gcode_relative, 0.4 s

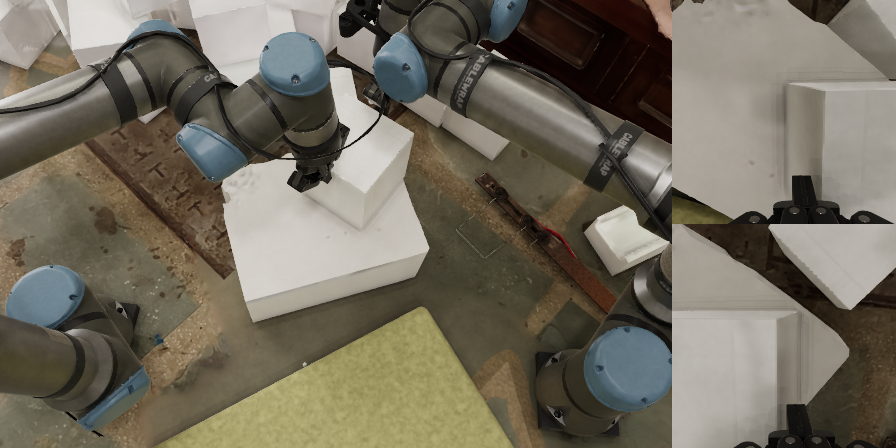R 381 -40 289, -14 8 -99, 85 -49 -16, 0. L 238 44 288, 15 -9 -98, 85 -49 17, 0. Camera -253 -13 1106, 44 3 -90, 11 -99 2

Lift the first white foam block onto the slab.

T1 G91 G1 X7.7 Y-10.3 Z-1.9 A0.3 B-0.3 C0.2 S15.1
T2 G91 G1 X-7.1 Y9.6 Z-1.5 A-0.1 B0.2 C0.0 S15.4
